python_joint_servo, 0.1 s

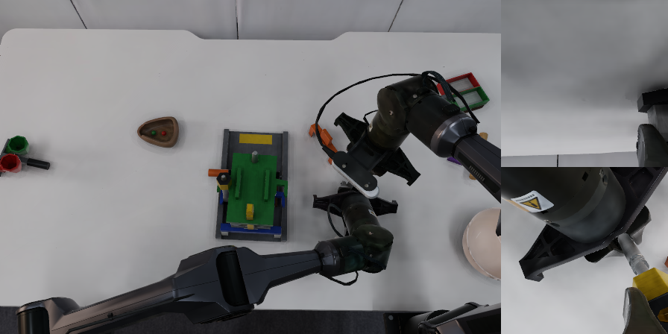R joints 20 94 -65 -3 63 -113, 289 -214 164, 0 0 -100, 71 70 0, 25. L joints -76 164 -140 51 64 88, 289 -214 32, 72 -6 -69, 8 100 0, 14. Camera -1 1 858, 38 0 -92, -1 -100 0
right.servo_j([0.341, 1.646, -1.130, -0.054, 1.100, -1.980])
right.gripper.move(0.025)
left.servo_j([-1.323, 2.857, -2.444, 0.893, 1.116, 1.536])
left.gripper.move(0.014)

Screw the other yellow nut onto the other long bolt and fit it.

right.servo_j([0.345, 1.653, -1.131, -0.061, 1.096, -1.988])
right.gripper.move(0.000)
left.gripper.move(0.000)
